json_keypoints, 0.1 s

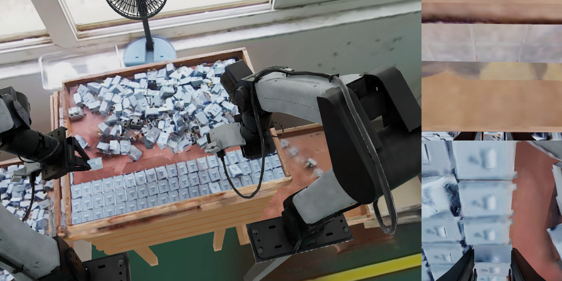R 203 -184 26, 0 -5 -100, 100 0 0, 29. L 254 198 24, 1 -45 -90, 100 3 -1, 19. Camera -116 -6 737, 45 -11 -88, -22 -97 1
{"right": {"points": [202.1, -178.3, 145.6, 178.3, -183.8, 25.7, 226.9, -183.8, 25.9]}, "left": {"points": [253.1, 251.4, 131.6, 273.3, 198.5, 24.0, 234.4, 197.4, 24.3]}}

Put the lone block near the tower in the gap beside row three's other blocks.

{"right": {"points": [202.4, -177.1, 143.6, 183.3, -182.8, 23.8, 220.8, -183.0, 23.7]}, "left": {"points": [253.1, 251.5, 131.6, 267.0, 198.5, 23.9, 240.3, 197.8, 24.2]}}
